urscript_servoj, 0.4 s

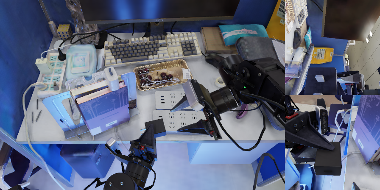R joints 0 83 70 -73 -60 -86, 253 -145 226, 0 87 -49, 100 -1 -2, 60. L joints -70 105 38 75 -40 -91, 251 -76 191, 86 -51 6, 2 14 99, 28. Camera 12 -10 718, 56 -10 -82, -19 -98 -1
servoj([-0.0082, 1.4420, 1.2200, -1.2734, -1.0500, -1.5049]) # right
rq_move(81) # right
servoj([-1.2163, 1.8409, 0.6596, 1.3013, -0.6928, -1.5865]) # left
rq_move(172) # left

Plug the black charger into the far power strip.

servoj([0.0762, 1.4113, 1.1075, -1.0246, -1.0539, -1.3265]) # right
rq_move(96) # right
rq_move(255) # left
